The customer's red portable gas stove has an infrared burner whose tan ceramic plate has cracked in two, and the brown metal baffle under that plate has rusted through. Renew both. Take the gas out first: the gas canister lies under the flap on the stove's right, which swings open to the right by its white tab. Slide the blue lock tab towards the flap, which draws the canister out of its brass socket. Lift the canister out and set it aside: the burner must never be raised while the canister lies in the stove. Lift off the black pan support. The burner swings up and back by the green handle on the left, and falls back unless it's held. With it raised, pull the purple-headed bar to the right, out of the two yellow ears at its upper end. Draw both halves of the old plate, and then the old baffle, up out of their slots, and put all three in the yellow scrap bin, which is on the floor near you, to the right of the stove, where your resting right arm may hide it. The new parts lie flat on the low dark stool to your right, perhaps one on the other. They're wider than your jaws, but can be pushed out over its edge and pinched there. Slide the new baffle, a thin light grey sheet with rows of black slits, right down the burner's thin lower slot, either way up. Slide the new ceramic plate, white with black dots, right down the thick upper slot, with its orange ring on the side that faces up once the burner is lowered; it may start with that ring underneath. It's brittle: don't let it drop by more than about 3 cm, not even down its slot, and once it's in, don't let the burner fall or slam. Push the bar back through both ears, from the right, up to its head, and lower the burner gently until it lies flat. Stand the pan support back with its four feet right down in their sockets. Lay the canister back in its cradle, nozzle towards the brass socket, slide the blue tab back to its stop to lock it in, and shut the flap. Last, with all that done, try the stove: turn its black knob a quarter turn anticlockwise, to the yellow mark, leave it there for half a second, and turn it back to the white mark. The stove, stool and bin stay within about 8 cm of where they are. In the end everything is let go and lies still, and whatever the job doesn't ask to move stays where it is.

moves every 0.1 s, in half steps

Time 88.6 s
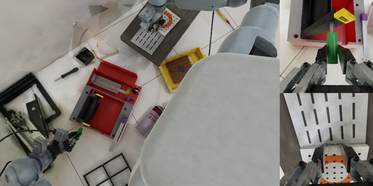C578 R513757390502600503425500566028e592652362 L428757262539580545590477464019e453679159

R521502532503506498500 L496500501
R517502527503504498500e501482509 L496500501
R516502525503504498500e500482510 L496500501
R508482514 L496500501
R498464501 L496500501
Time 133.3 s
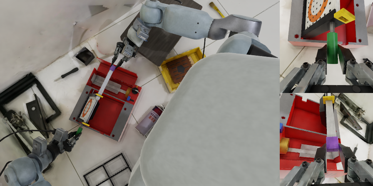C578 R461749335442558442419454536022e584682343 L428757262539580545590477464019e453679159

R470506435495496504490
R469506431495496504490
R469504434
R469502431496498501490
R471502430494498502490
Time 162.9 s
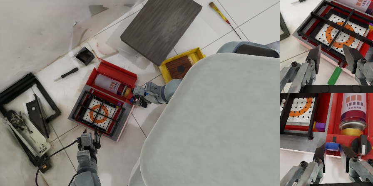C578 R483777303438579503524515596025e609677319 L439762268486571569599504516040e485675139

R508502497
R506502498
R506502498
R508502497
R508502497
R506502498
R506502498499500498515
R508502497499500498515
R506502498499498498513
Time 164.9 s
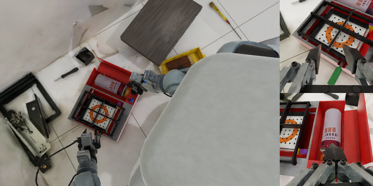C578 R475763323433572517531506595000e609675323 L439762268486571569599504516040e485675139

R439474636511516502500
R437478638513516501500
R440482638512518499500
R456528589501512492500
R475574541493506483500
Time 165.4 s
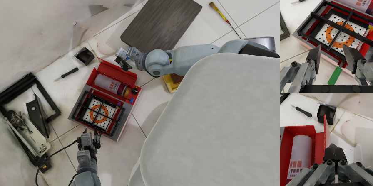C578 R463761350437572529541499591000e598683326 L439762268486571569599504516040e485675139

R479558478492502486500
R470510445498500494500e465522496
R464490420e469518495
R461490412
R461506410
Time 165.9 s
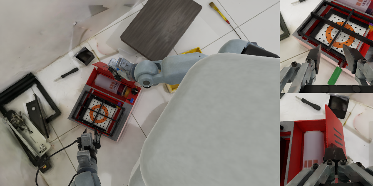C578 R455767337442577528542499591000e588690323 L439762268486571569599504516040e485675139

R463516416
R469532424e461522484
R472542431e460518492
R481542450
R487536465
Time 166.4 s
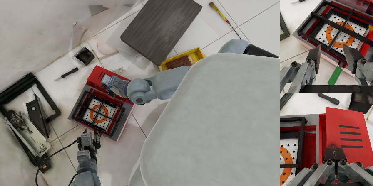C578 R448775322442577527542500591000e579696318 L439762268486571569599504516040e485675139

R492530479
R494528482
R497518490e489500508
R499508496e492498513
hold
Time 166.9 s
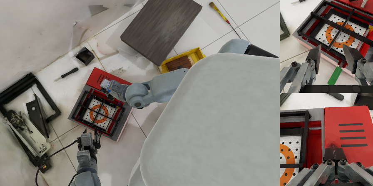C578 R447779319442577527542500591000e576697318 L439762268486571569599504516040e485675139

hold
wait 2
R501504502
R501506502
R502506499
R502506499
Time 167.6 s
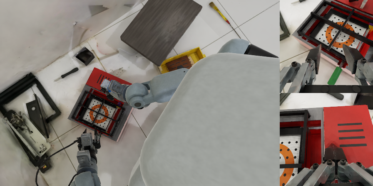C578 R447779319442577527542500591000e576697318 L439762268486571569599504516040e485675139

R502506499e493496515
R502508499e493496518
R500500500
R500500500
hold
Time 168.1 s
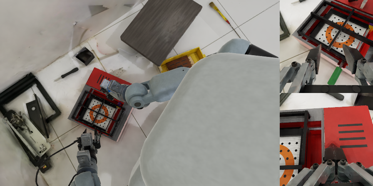C578 R447779319442577527542500591000e575696321 L439762268486571569599504516040e485675139

hold
hold
R508478497
R512456493
R551440488500500503534
R588440485500500503534
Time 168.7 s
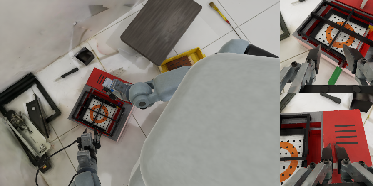C578 R454771318442577527542499591016e582693322 L439762268486571569599504516040e485675139

R627468484500500500528
R639486483500500500509e606428526
R634500484
R615500481
R578500485
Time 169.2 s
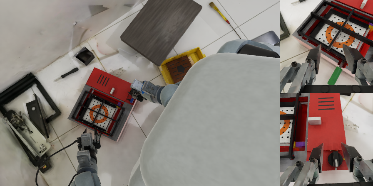C578 R483769316442577528542498591034e604678328 L439762268486571569599504516040e485675139

R556502489
R525498494
R511498495
R499498496
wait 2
R494514499496500495500
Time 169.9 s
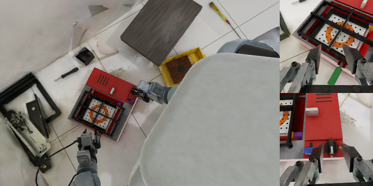C578 R488769315443578527542499591034e607675329 L439762268486571569599504516040e485675139

R491530501492500489500
R486534508492500489500
R484532512493502490500
R490520507495502494473
R494504505499500498473
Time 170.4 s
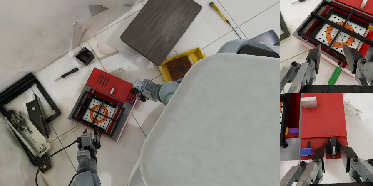C578 R486776315450583523542501591026e603678328 L439762268486571569599504516040e485675139

R497500502500500500481
hold
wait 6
R498498497500496500500
R498498497500494500500
R498500497498488501500
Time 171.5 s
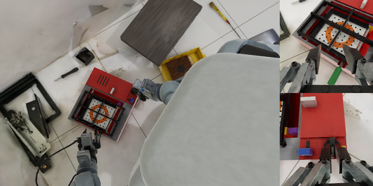C578 R486776316449583521539500592010e603677330 L439762268486571569599504516040e485675139

R498500497498482501500
R498498497500474500500
R498498497500468500500
R498498497500460500500
R496498495500454500500
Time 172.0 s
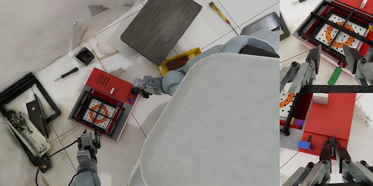C578 R486776316446583509517500599010e602671340 L439762268486571569599504516040e485675139

R496498495500450500500
R496498495500448500500
R496498495498448501500
R496498495498446501500
R496498495498446501500
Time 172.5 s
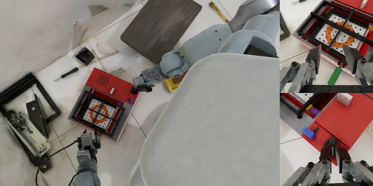C578 R486776315448584481466500594010e595661355 L439762268486571569599504516040e485675139

R498498494500448500500
R498498494500448500500
R498498494498448501500
R498498494498448501500
R498498494498446501500
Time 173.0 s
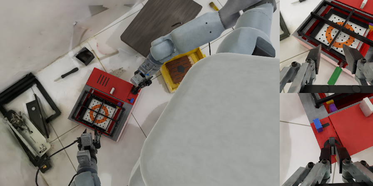C578 R487776315461584462430499571010e587659361 L439762268486571569599504516040e485675139

R498498494498452501500
R498498494499460498500
R498498494499468498500
R498498494498474501500
R498498494498482501500
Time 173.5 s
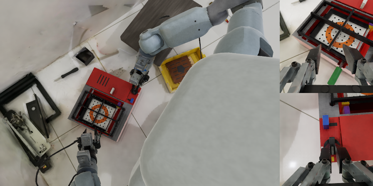C578 R487776314476584451410500543010e578661364 L439762268486571569599504516040e485675139

R498498494498490501500
R498498494
R498498494
R498498494
R498498494
R498498494
R498498494
R498498494
R498498494
R499500496
R499500496
R498498494
R498496494500502500500
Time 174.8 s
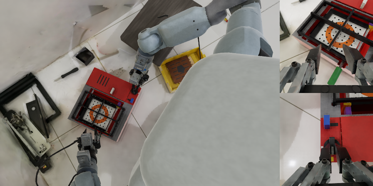C578 R487776314478584450408500540010e578661364 L439762268486571569599504516040e485675139

R498498494500506500500
R498498494500512500500
R498498494499516498500
R498496494500520500500
R496496495498524501500
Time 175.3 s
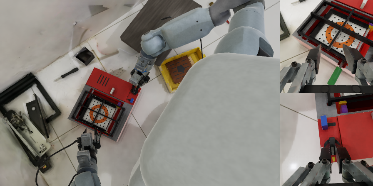C578 R487776314472584454414500552010e581660363 L439762268486571569599504516040e485675139

R496498495498528501500
R498498497498532501500
R498498497498534501500
R498498497500540500500
R498498497500544500500
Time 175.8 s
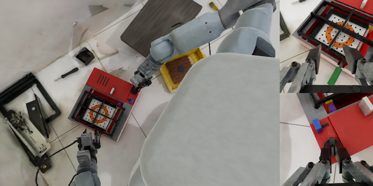C578 R487776314461584462432501573010e587659361 L439762268486571569599504516040e485675139

R498496497501546502500
R498496497500546503500
R499498498498546501500
R499498498500548500500
R499498498500548500500e536528454
